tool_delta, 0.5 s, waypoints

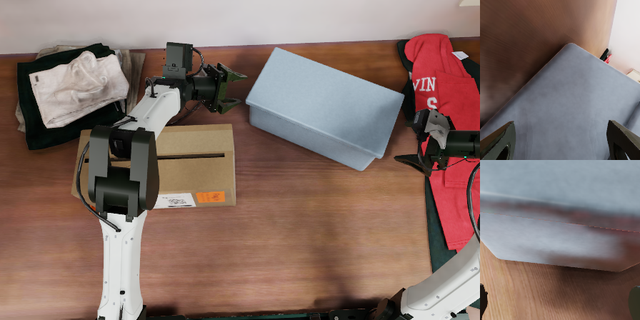R 367 706 328, -68 64 35, 38 -11 92, 85. L -15 725 491, 83 48 29, 25 -78 58, 64. Camera 798, -2 93 38, 100 2 0

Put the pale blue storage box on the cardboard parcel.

R500507504499504500501 L491497506502497495501
